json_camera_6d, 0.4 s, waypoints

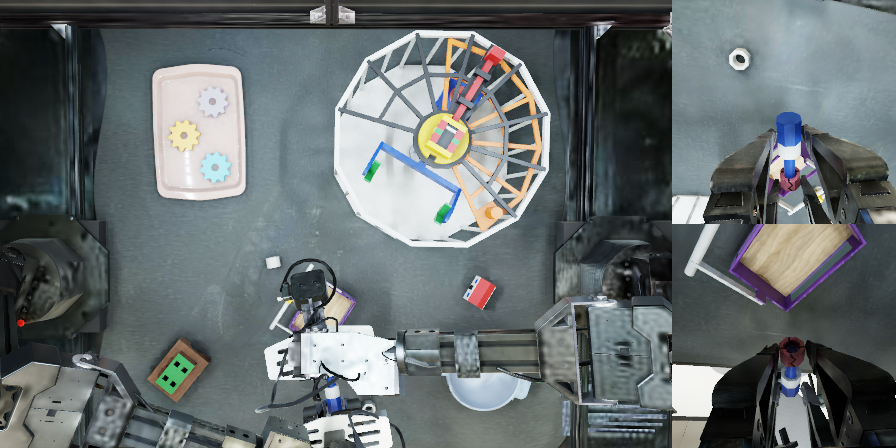R -15 206 804, 3 25 97, 98 -20 2, 21. L -3 276 804, -2 -3 100, -99 17 -2, 22. Camera 897, 1 3 -100
{"right": {"position": [-0.015, 0.206, 0.804], "rotation": [-0.195, -0.949, 0.247, 0.980, -0.195, 0.022], "gripper": 0.021}, "left": {"position": [-0.003, 0.276, 0.804], "rotation": [0.165, 0.986, 0.037, -0.986, 0.166, -0.016], "gripper": 0.022}}

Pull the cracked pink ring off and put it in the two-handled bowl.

{"right": {"position": [0.002, 0.173, 0.794], "rotation": [-0.221, -0.951, 0.218, 0.975, -0.216, 0.048], "gripper": 0.011}, "left": {"position": [-0.003, 0.276, 0.804], "rotation": [0.165, 0.986, 0.037, -0.986, 0.166, -0.016], "gripper": 0.000}}
